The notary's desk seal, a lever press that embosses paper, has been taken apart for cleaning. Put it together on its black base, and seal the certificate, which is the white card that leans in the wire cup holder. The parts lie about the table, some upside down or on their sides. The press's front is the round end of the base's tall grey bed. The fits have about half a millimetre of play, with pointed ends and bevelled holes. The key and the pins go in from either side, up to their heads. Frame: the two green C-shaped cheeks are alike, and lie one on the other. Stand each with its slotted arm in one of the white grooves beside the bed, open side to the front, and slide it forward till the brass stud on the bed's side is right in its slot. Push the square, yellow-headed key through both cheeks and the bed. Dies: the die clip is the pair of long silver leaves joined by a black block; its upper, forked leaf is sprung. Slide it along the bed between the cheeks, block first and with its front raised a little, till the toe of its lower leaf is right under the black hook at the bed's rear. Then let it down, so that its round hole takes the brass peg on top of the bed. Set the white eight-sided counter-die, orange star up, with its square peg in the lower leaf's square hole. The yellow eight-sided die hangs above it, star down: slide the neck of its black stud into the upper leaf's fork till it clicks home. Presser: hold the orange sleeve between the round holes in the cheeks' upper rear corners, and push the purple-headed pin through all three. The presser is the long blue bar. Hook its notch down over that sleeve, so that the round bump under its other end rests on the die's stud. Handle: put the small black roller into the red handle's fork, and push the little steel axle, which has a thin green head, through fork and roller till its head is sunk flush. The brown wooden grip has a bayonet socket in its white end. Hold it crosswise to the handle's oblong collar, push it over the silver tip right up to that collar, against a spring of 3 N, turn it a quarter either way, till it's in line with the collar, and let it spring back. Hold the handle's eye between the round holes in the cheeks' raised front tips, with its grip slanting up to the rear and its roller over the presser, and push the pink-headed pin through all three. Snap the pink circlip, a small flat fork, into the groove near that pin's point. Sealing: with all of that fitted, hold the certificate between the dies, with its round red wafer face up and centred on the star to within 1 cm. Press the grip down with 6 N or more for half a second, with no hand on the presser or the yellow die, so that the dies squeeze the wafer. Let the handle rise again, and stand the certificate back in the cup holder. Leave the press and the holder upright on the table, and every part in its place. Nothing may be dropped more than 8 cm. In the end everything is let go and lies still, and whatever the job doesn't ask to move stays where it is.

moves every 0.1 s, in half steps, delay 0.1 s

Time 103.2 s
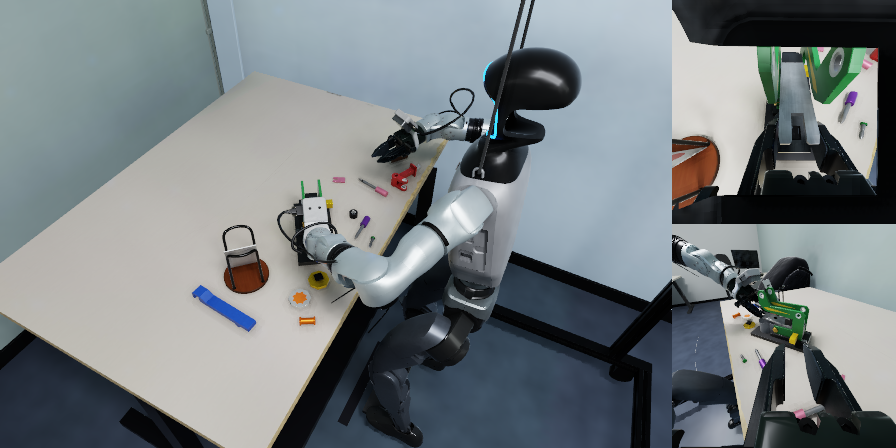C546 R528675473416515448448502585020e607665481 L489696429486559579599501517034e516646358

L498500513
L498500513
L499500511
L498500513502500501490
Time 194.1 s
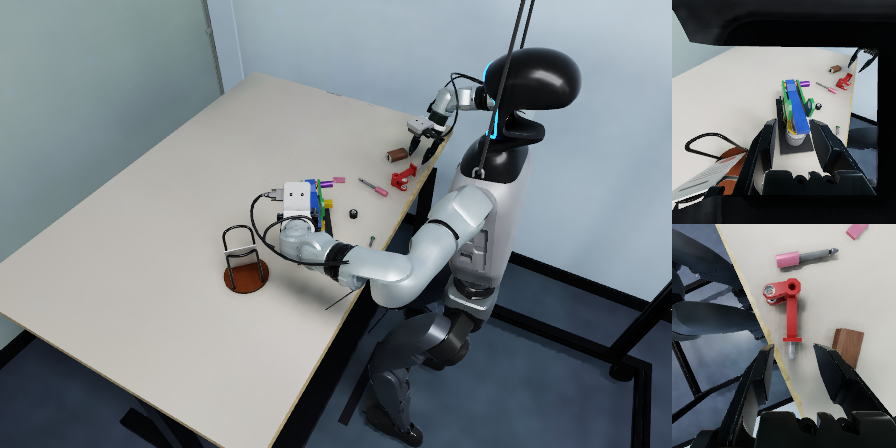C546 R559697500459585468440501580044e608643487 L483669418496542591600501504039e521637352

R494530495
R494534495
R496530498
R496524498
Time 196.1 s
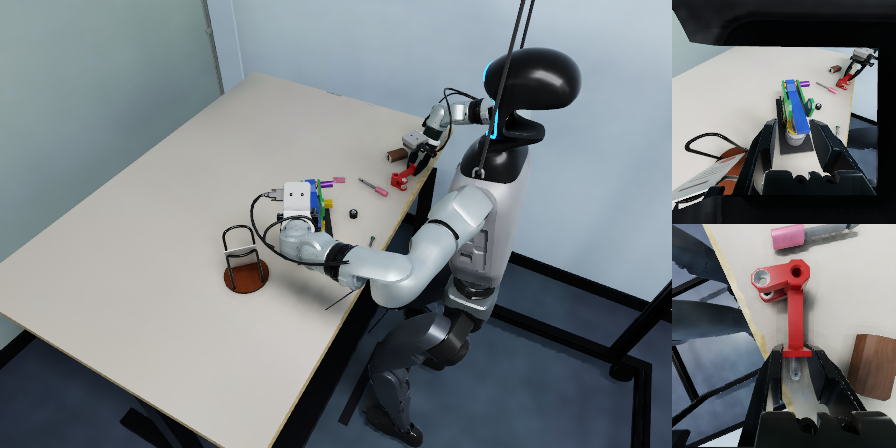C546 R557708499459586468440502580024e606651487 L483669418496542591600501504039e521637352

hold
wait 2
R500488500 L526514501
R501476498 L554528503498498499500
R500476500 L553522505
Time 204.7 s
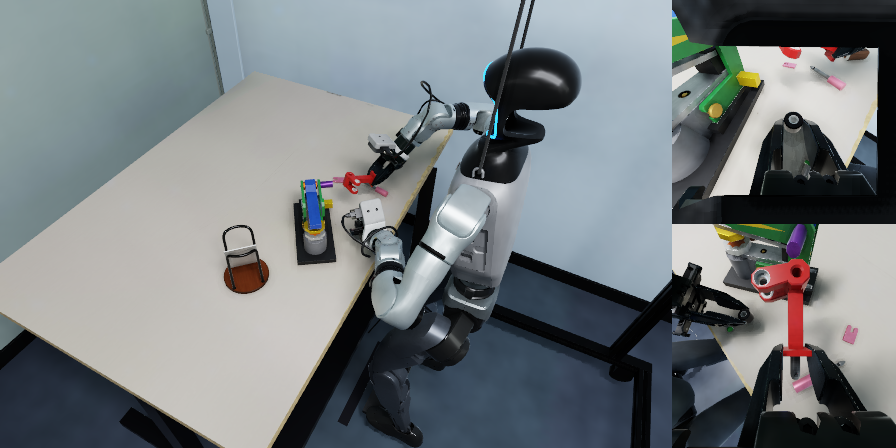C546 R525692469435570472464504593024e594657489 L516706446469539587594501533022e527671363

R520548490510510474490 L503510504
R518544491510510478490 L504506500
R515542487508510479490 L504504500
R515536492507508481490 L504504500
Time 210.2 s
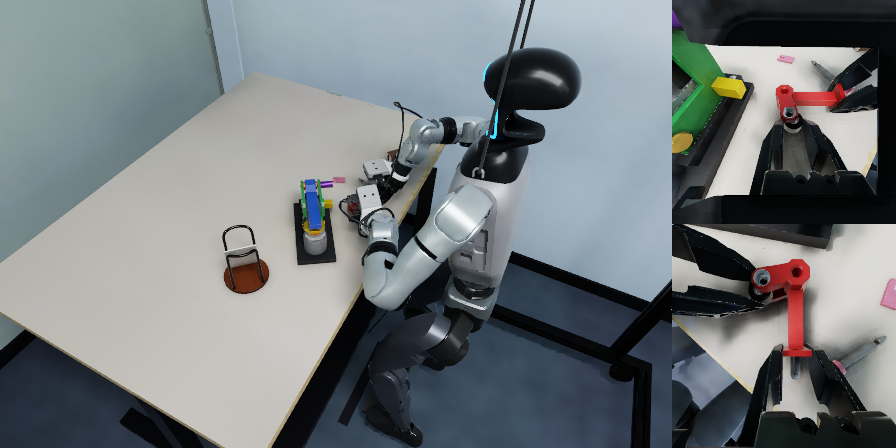C546 R528706467450586487475499597024e586664486 L516708455471551581595502532022e523674374

R500500496 L493498501
R502500496 L494500499
R500500496 L496500500
hold
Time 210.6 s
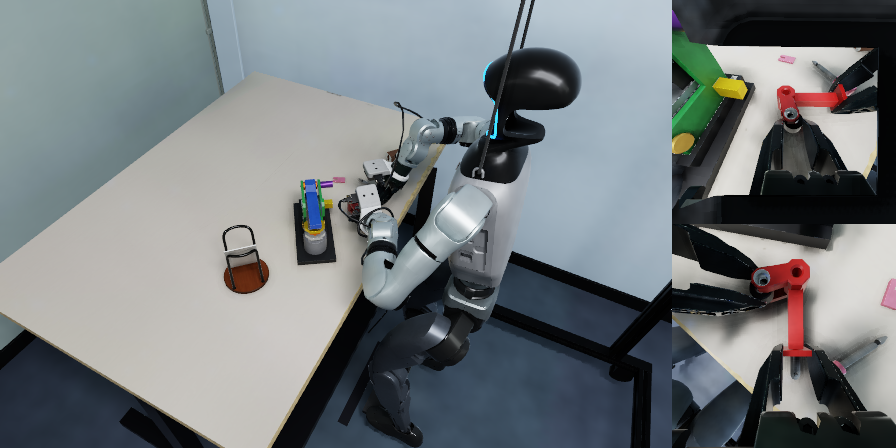C546 R528706466450586486474500597024e586664486 L515708455471551581594502533022e523674374

hold
R498500508
R498500508
R499500506 L503500499
R499500506 L503498499
R500500504 L503498495
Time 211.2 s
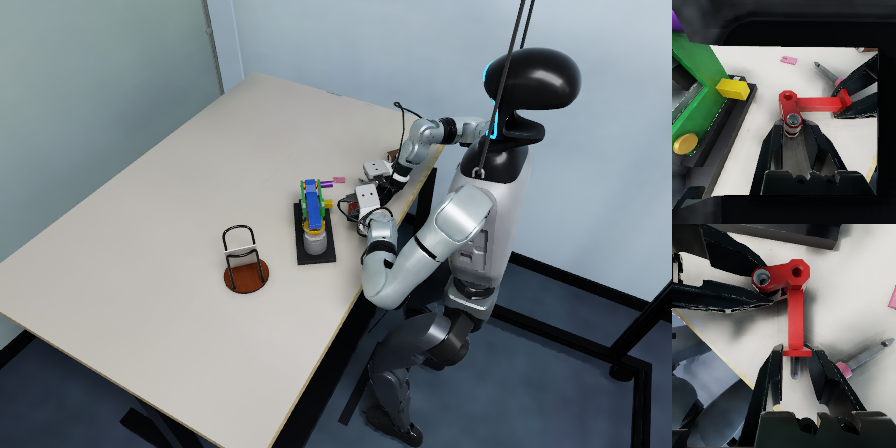C546 R528706465451586485473502596024e586664486 L515708455470551581594503533022e523674374

L505500489
L504498491
L503500495
hold
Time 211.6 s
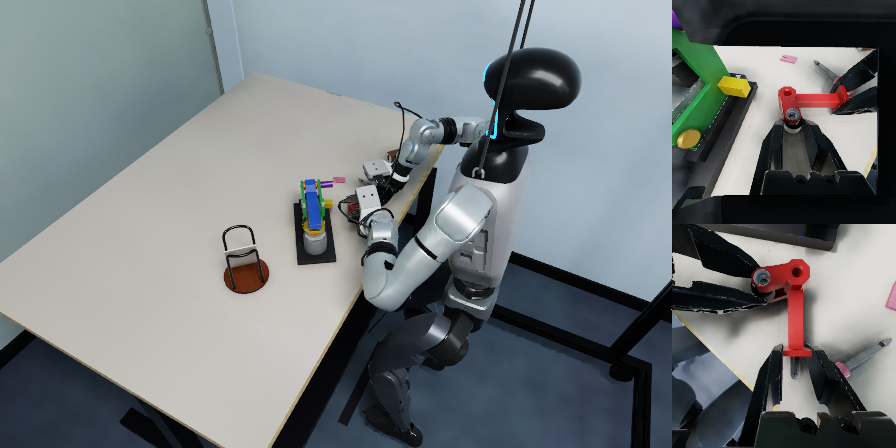C546 R528706465450585485474501596024e586664486 L515708454470551581594503533022e523674373

hold
L500498500
hold
L499500502
L496500505
L496500505
L496498503
L498498504
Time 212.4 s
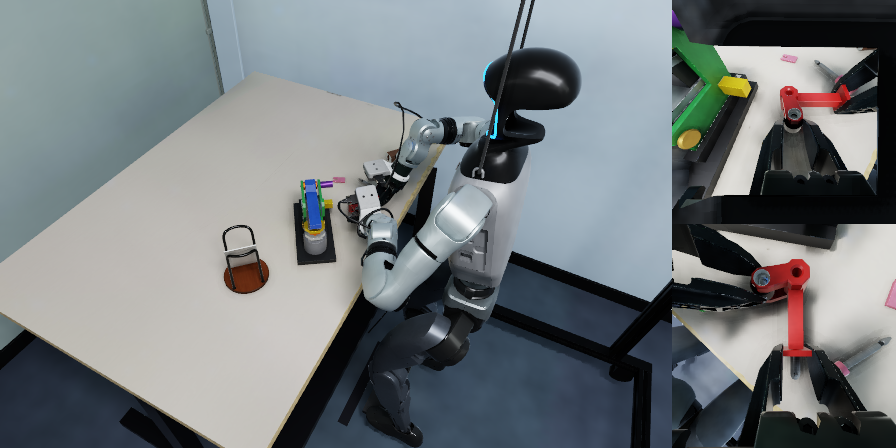C546 R528706466450586486474501597024e586664486 L515708454470551580594503533022e523674374

L498498504
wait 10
L501498503
L503498504
L503498504
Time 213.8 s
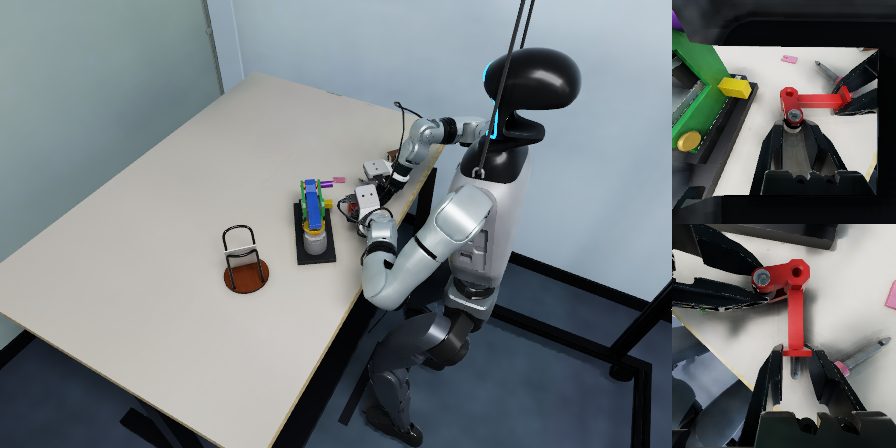C546 R528706466450586486474501597024e586664486 L515708455470551580594503533022e523674374

hold
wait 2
R500504500 L501502503
R500506500 L500506500
R499510502502502501490 L500508500502500501490
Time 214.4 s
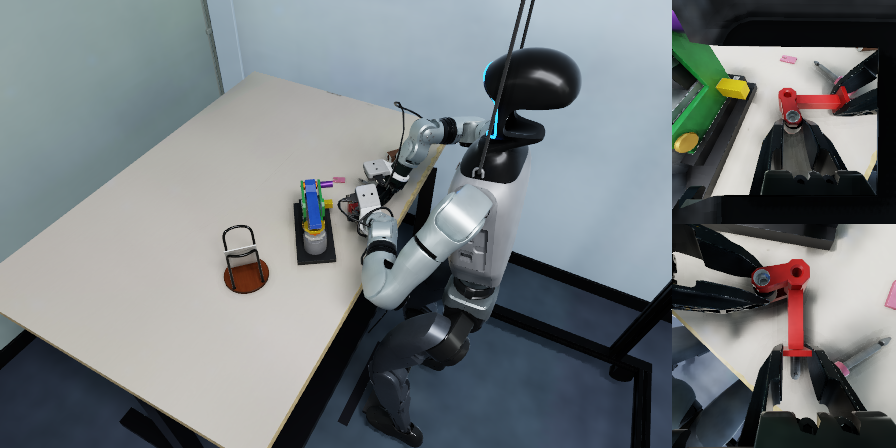C546 R528706466450586486474501597024e586664486 L515708455470551580594503533022e523674374

R499512502 L501510498
R499510502 L501510498
R499506502 L501506498
R501506503 L501504498
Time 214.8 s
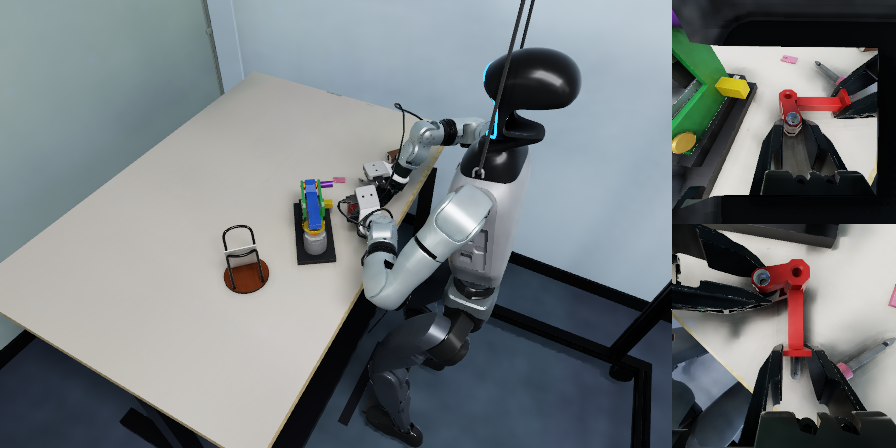C546 R528707465450585486474501597024e586665486 L514709455470550581594503534022e523674374

R501506503 L504504497
R502504501 L504504497
R502504501 L504504497
hold
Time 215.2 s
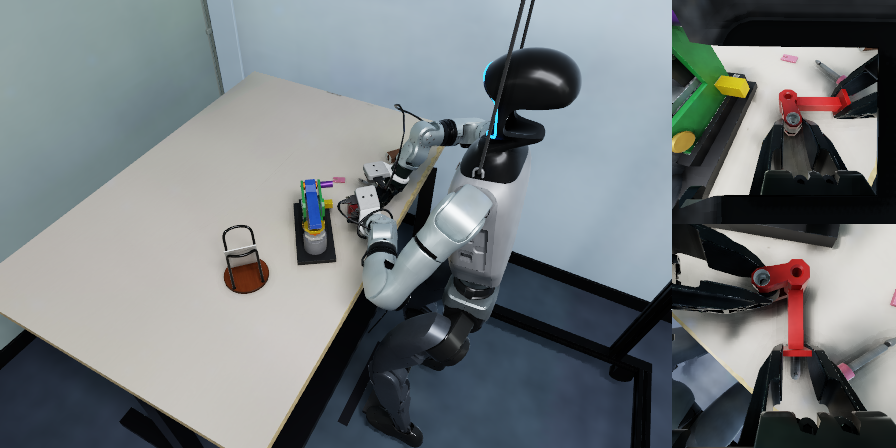C546 R528708465450585486474501597024e586665486 L515709455470551581594503534022e523674374

hold
hold
hold
L500500500502500501516
L500500500502500501516
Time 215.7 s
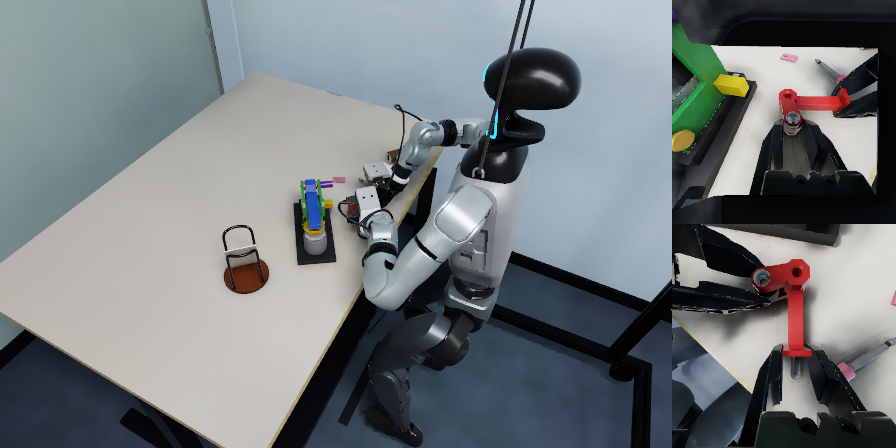C546 R528708465450585486474501597024e586665486 L515709455469550581594503534022e524675374

L500500500500500500513
L498504499
L499504497
hold
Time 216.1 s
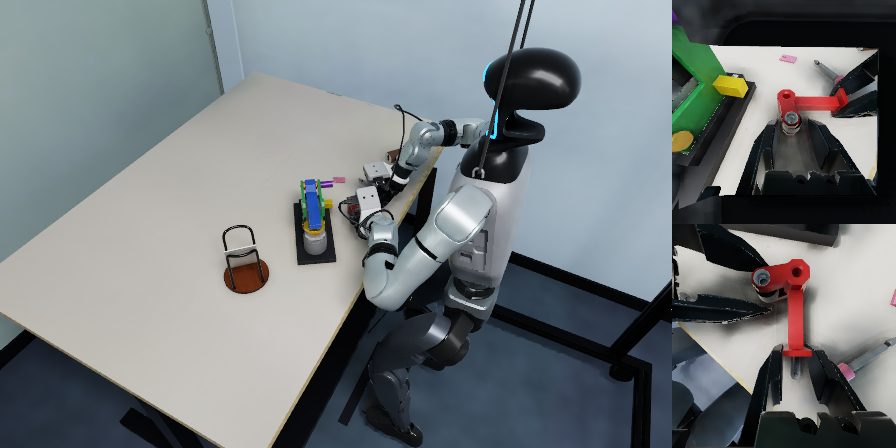C546 R528708465450585486474501597024e586665486 L515709455470550581594503533036e524675374

hold
L501494489
L504488482
L507484477
L507490486
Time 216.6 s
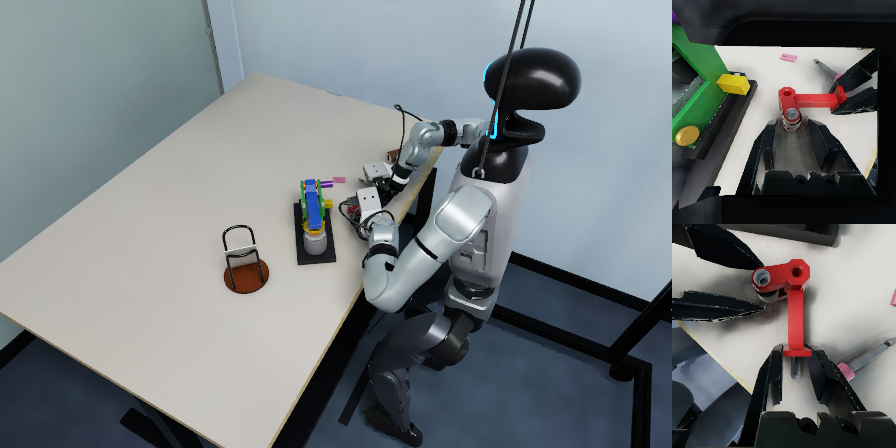C546 R528708465450585486474501597024e586665486 L515708453470550581594503533036e524674372

L503492488
L503492488
L503492484
L505492485
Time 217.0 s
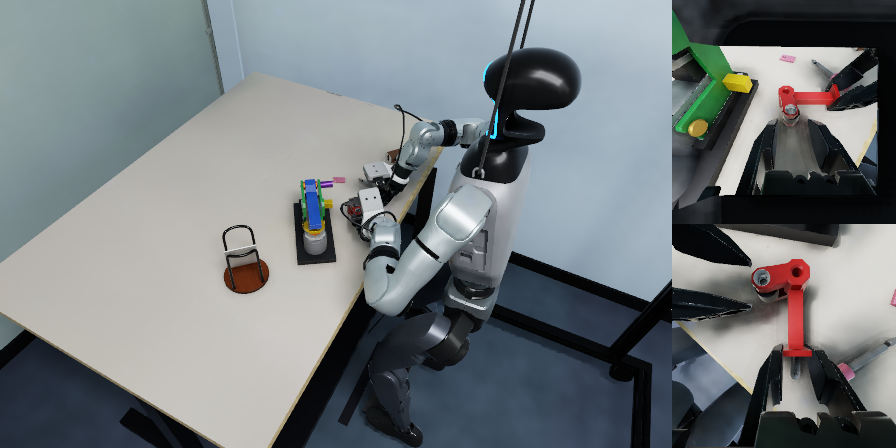C546 R528708465450585486474501597024e586665486 L516707451470550581594503533036e524673370

L505492485
L503492488
L501496494
hold
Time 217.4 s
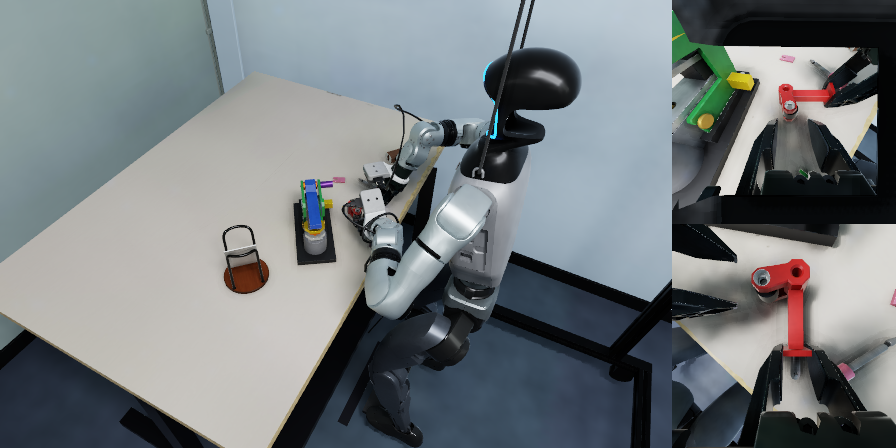C546 R528708465450585486474501597024e586665486 L517705449470550581594503533036e524672368

hold
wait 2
R500500500500500500516 L501480479507496494500
R499498497500500500516 L503458457514492489500
R503490499498500499513 L492440447522492486500
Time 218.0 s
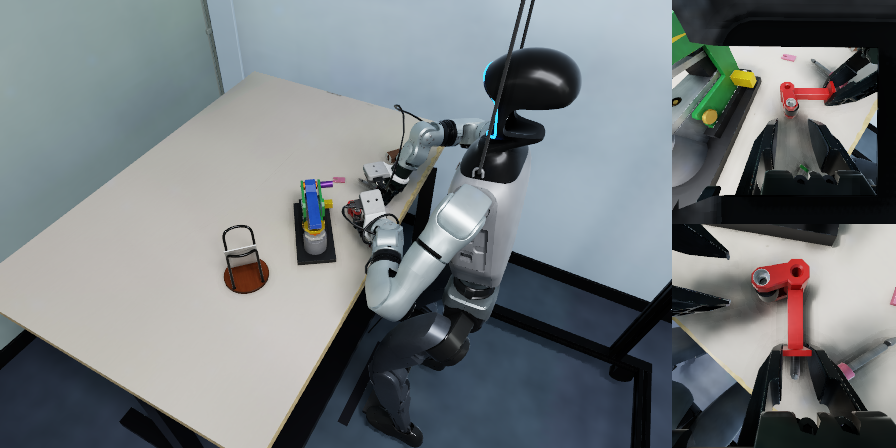C546 R528708466450586487475500597031e587665486 L517705446469550581594501535036e524670365

R504480495 L480432453528494489500
R505474494496498503500 L472438460528494491500
R510464494496496505493 L466440460527494495500
R516460490496494505493 L461440457527496499500
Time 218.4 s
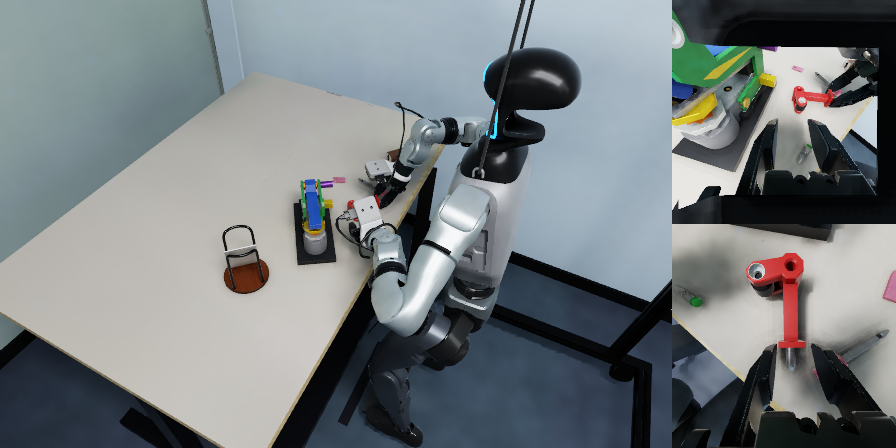C546 R530706467451586488475500597037e587664486 L513696436468543585591491539036e527661353

R518458491496494505500 L459444456523496502500
R522460473492484507500 L455446454523498507500
R531460459489476510500e539462512 L454446452520500509500
R531462453487472514500e542460509 L453450449517502510500
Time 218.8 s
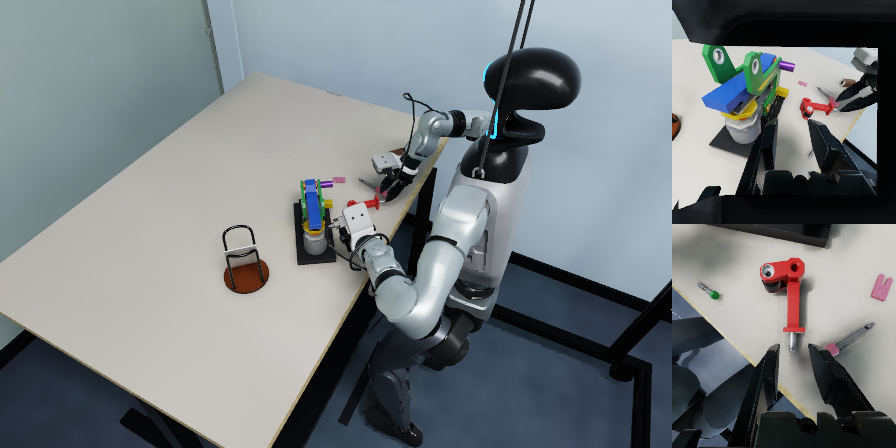C546 R535701466451586485471500596032e591660488 L507689428466533588591487540036e530651347

R520464450486468515500 L451448450517504515500
R512468448485464517500 L448450446516504518500
R503472461490470517500 L453458453511504519500
R500478462490466517500 L448468464508506521500
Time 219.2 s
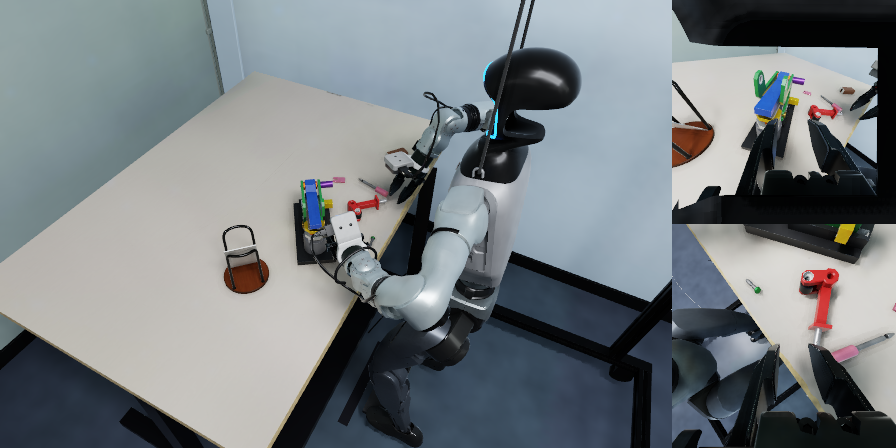C546 R540697459449581470455505589032e598655489 L500681419467523591593490536036e530641345

R496480458487460518500 L440480472504510524500
R496486458486456520500 L453490478500506518500
R496490458485454517500 L472498484498502508500
R489494462485454517500 L491500491
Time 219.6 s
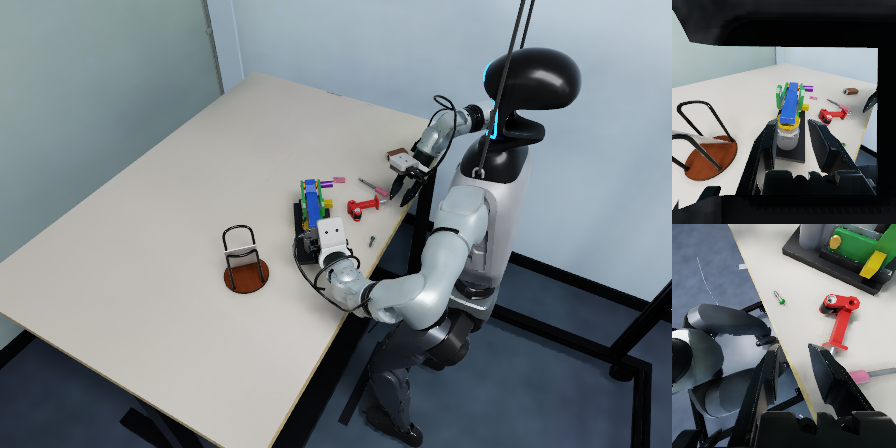C546 R540694454450573453437507577032e600654488 L492678415469517594595499531036e530641345

R487496463485454517500 L492500494
R480502464482454518500 L493498497
R475508468485454517500 L493500497
R469514476487460514500 L495498497
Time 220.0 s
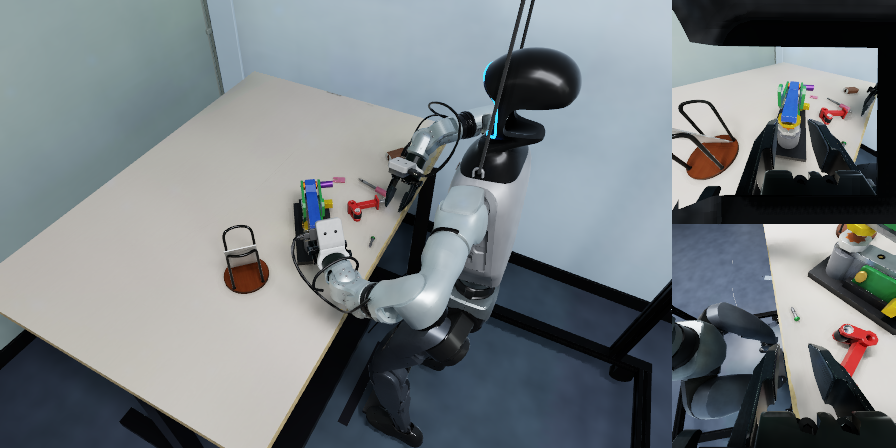C546 R537695449458563435419506558032e597658488 L492678414469517594595499531036e530641345

R471516486490470511500 L496498498
R475516492494476508500
R478510494495480506500
R486504493495486506500
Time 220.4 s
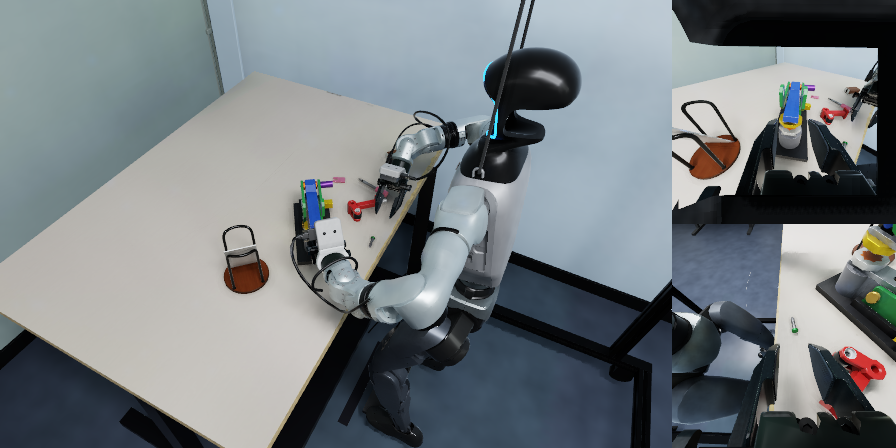C546 R531698447466557425410503544032e590664486 L491678414469517593595499532036e530641345

R491504491496490505500
R493504488497492505500
R492506485496492503500
R491504487498494504500
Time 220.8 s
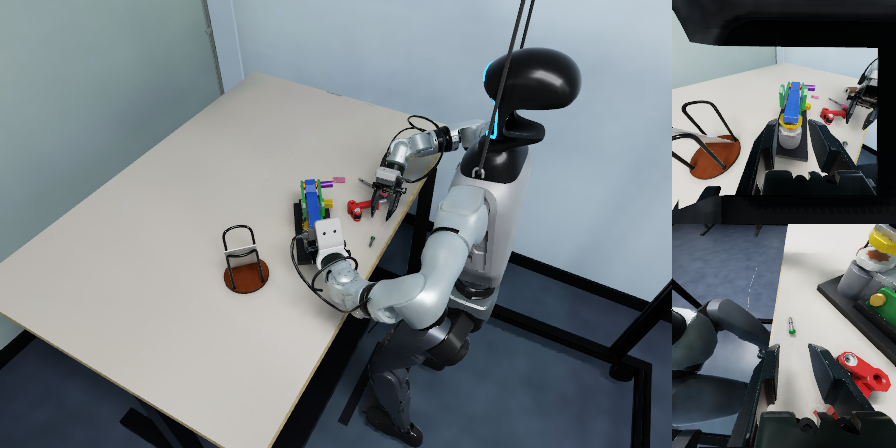C546 R529700447468555423409503540032e587666485 L491678414469517593595500531036e530641345

R491502487496494503500
R494498488498494504500
R495494491498494504500
R499490493498496504500
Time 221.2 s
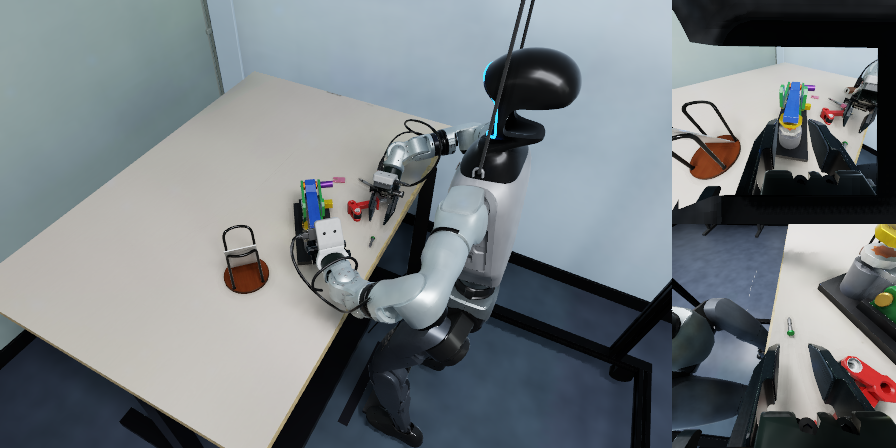C546 R528702446469555423408503539032e585667484 L491678414469517593595500531036e530641345

R499490493496496503500
R500490491496496503500
R500490491498496504500
R499490493
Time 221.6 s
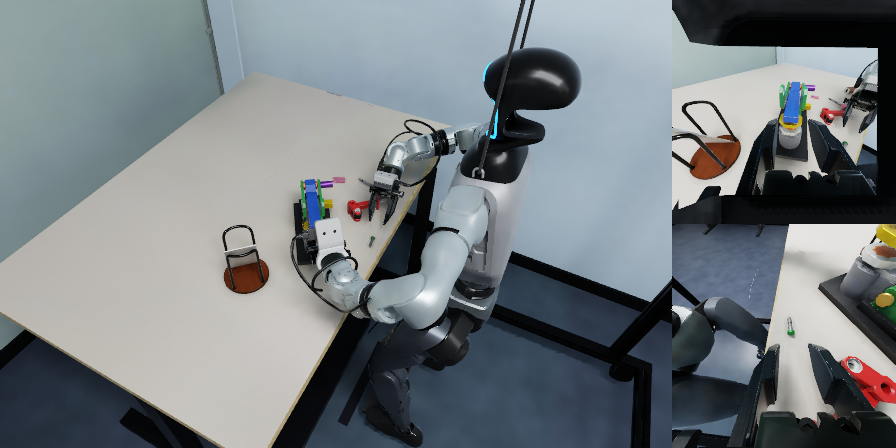C546 R528702445469555423408502539032e585667484 L491678414469517593595500531036e530641345

R498492495
R498496499
hold
hold
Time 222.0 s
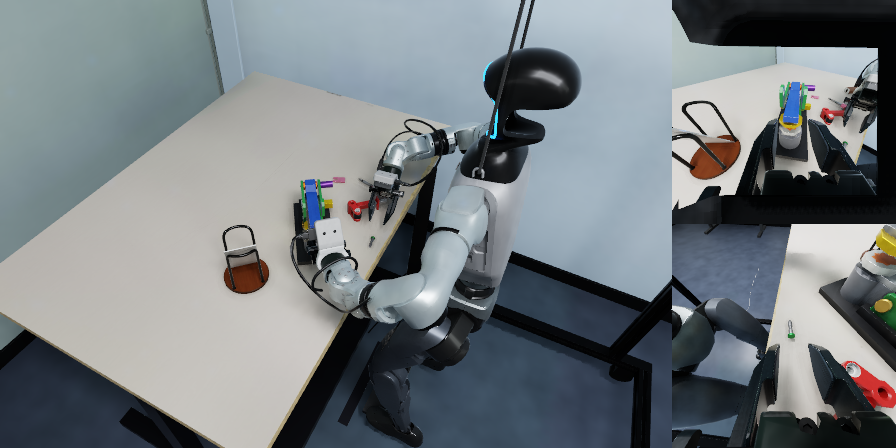C546 R528701445469555422407501537032e585667484 L491678414469517593595500531036e530641345

R496510489498496499500
R493520483
R492528479500494500500
R495528487503494499500
R496522489
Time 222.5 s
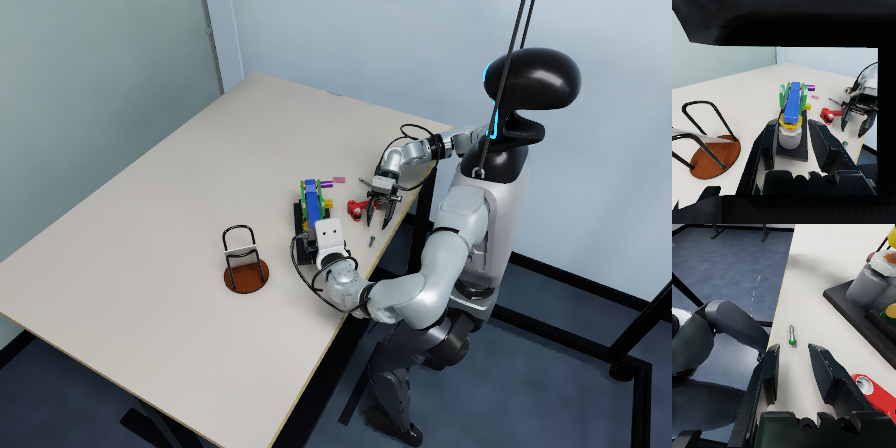C546 R527703442471553420406502535032e583669483 L491678414469517593595500531036e530641345

R497520492
R499518493
R498514495
R499514493
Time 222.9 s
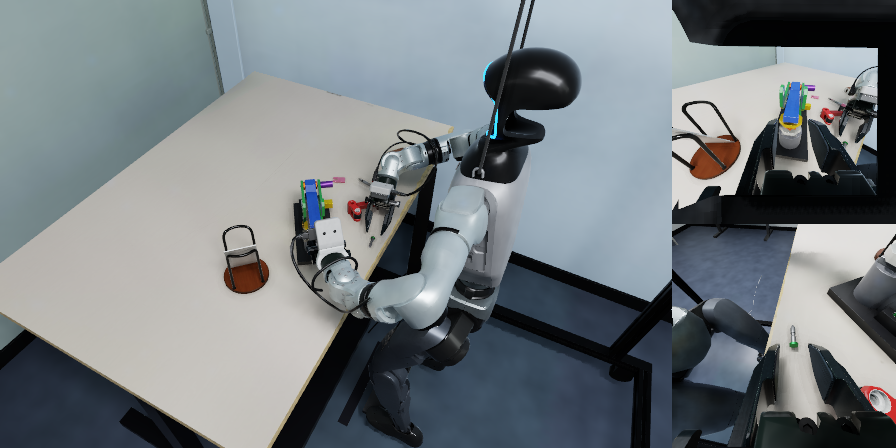C546 R526706440473553420406502533032e581671481 L491678414469517593595500531036e530641345

R497516492
R499514493
R502512496
R503508499
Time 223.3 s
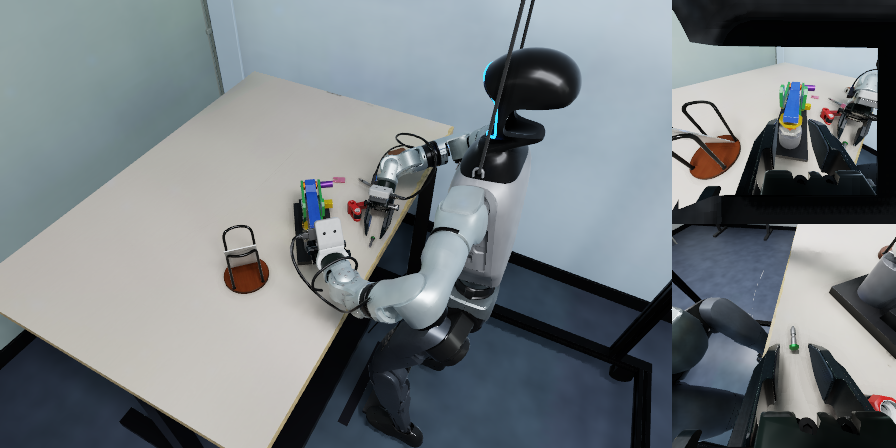C546 R526707439473553420406502533032e580672481 L491678414469517593595500531036e530641345

R503506499502498501469
R503506499500498500469
R503506499500498500482
R503504499501500498491
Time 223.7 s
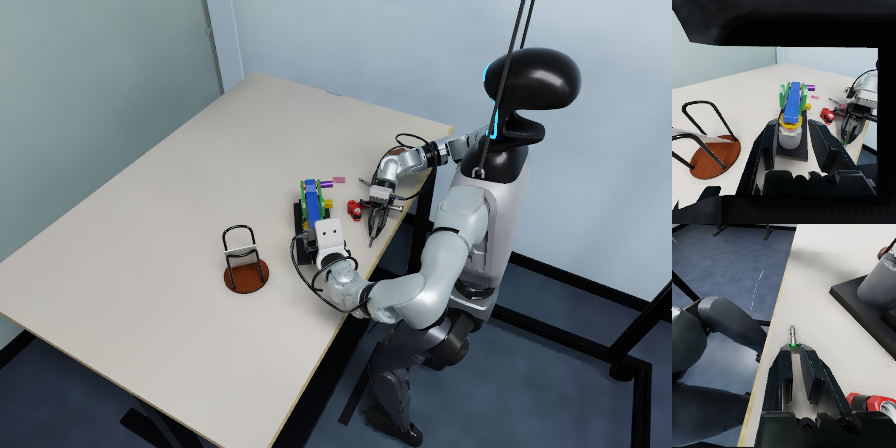C546 R525708439473553420406501533010e580672480 L491678414469517593595500531036e530641345

R502504501501500498491
R502504501501500498491
R502504501
R502504501
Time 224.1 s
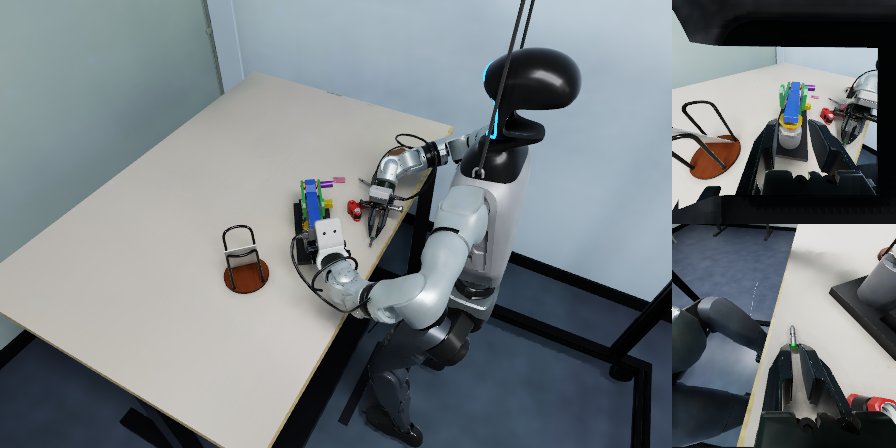C546 R525708438473553419406501533010e580672480 L491678414469517593595500531036e530641345

R502504501
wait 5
R502492501
R502480501
R501466503505496503491
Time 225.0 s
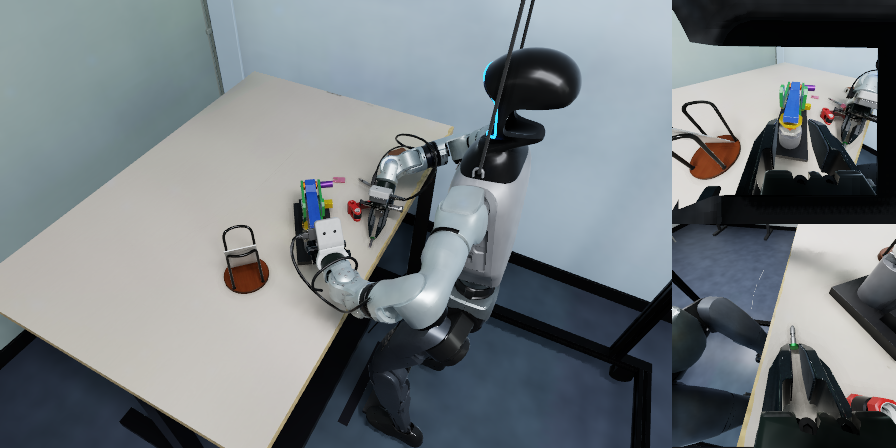C546 R526708439473553420406501533010e580671481 L491678414469517593595500531036e530641345

R498454504507492508491
R492454503513480515491
R490464506519474520491
R489476510525468523491
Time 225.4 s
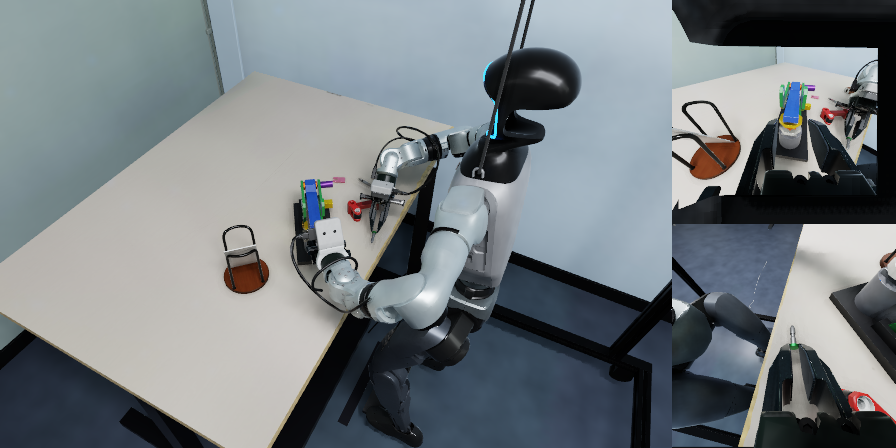C546 R526703440477558422404497526010e579668483 L491678414469517593595500531036e530641345

R493484510526468524491
R492484512526466524491
R492482512526466524491
R491482514526466524491
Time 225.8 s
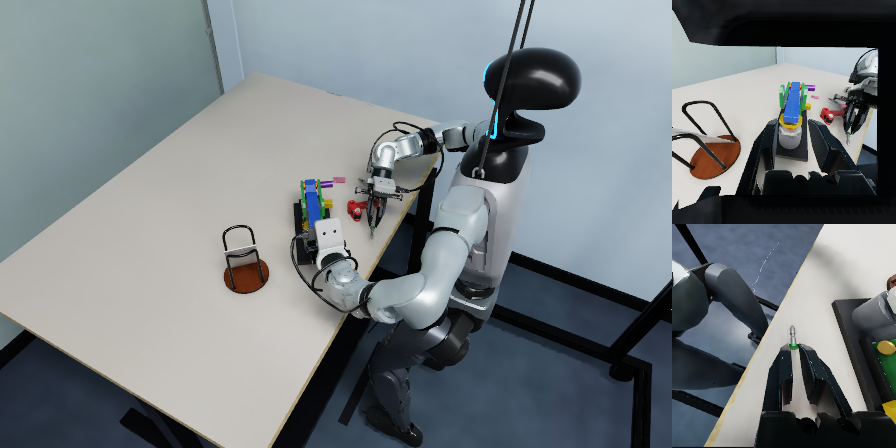C546 R525701441484568428402483506010e576665484 L491678414469517593595500531036e530641345

R492484512526468524491
R491484514528468525491
R491482514528468525491
R492480512528466525491
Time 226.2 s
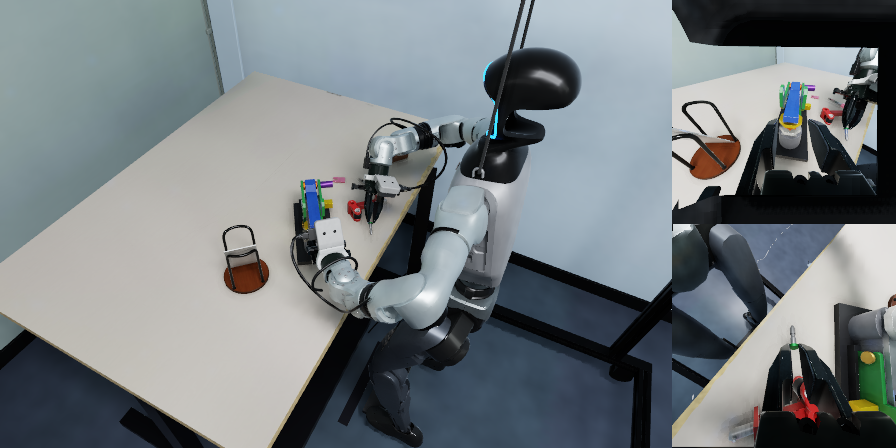C546 R524699444488577438406472484010e573662485 L491678414469517593595500531036e530641345

R492482512526466524491
R492482512528466525491
R491482514528466525491
R490482513528466525491
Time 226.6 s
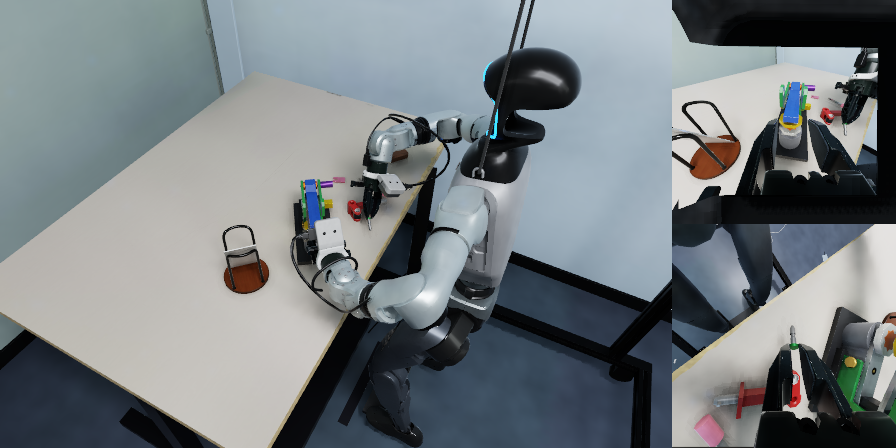C546 R523698446489585449415465461010e570659485 L491678414469517593595500531036e530641345

R490482513527466522491
R490482513529466523491
R490482511528466525491
R491480509526464524491
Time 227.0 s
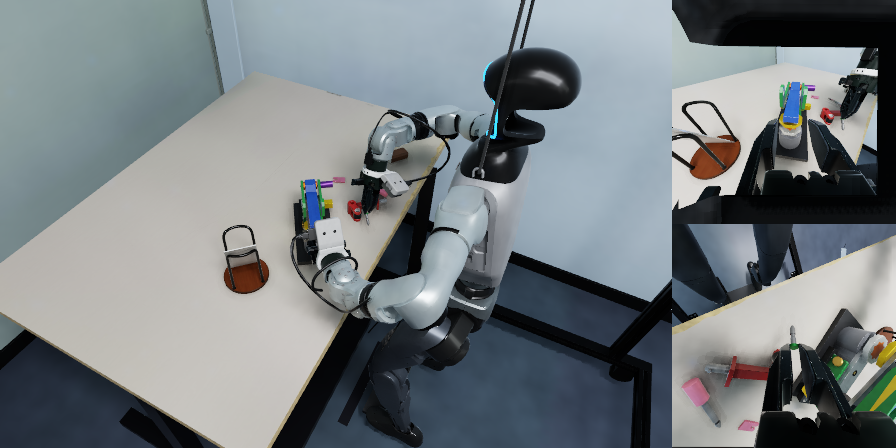C546 R522696449486592462429464439010e568656485 L491678414469517593595500531036e530641345

R490480511526466524491
R490480513529466523491
R491482514529466523491
R490480513528466525491
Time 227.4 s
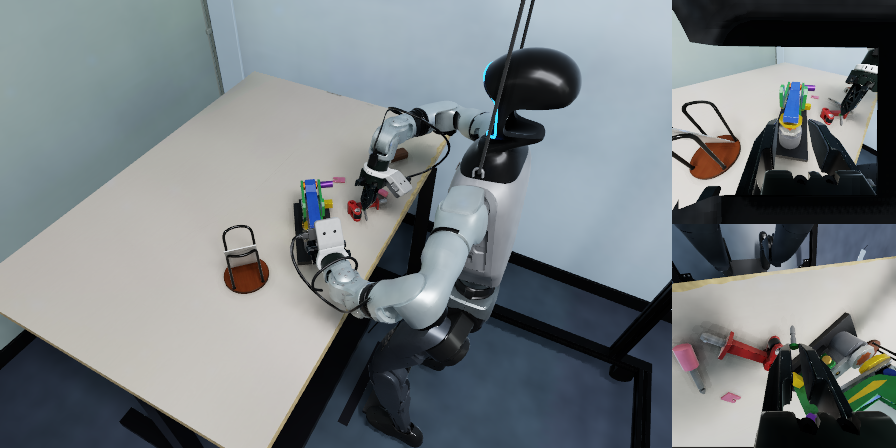C546 R521694450481595474447468421010e567653486 L491678414469517593595500531036e530641345

R490480513528466525491
R490480513528466525491
R490480513529466523491
R489480515529466523491
